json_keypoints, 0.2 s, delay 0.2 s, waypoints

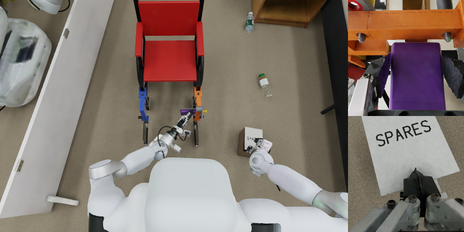R 350 -406 164, 41 -19 -89, -43 -91 0, 0. L 536 -56 198, 80 -60 2, 2 0 -100, 60. Camera 45 21 1440, 35 2 -94, 6 -100 0
{"right": {"points": [301.2, -382.7, 270.7, 354.7, -396.5, 163.7, 346.2, -414.6, 163.7]}, "left": {"points": [439.8, 15.8, 195.8, 536.8, -56.2, 158.1, 534.9, -56.2, 238.0]}}

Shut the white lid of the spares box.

{"right": {"points": [297.3, -383.2, 249.9, 350.1, -397.0, 142.6, 341.6, -415.1, 142.6]}, "left": {"points": [439.9, 15.9, 195.5, 536.2, -56.2, 178.4, 535.3, -56.2, 217.1]}}
